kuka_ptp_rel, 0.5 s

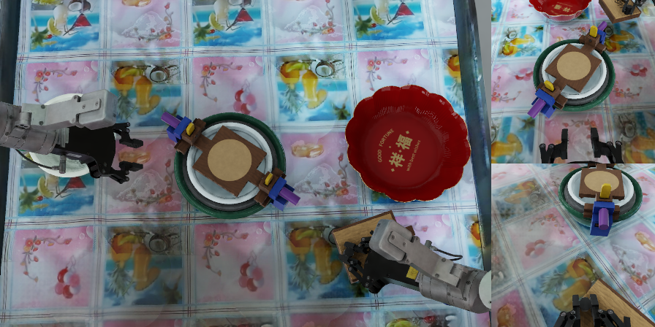R joints -27 39 3 -125 6 29 52, 298 -145 76, 36 68 -63, 89 -46 1, 14. L joints -50 53 49 -79 -23 14 -79, 449 185 131, 0 -72 -69, -100 -1 0, 30. Camera 130 21 1089, 30 -1 -95, -3 -100 0

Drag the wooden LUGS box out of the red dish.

R: PTP_REL {A1 0.66, A2 -0.48, A3 -3.80, A4 5.63, A5 -2.05, A6 -6.73, A7 -0.61}
R: GRIP(0.0)
L: PTP_REL {A1 -3.95, A2 1.98, A3 6.81, A4 -0.08, A5 -4.57, A6 -1.22, A7 2.89}
L: GRIP(29.6)
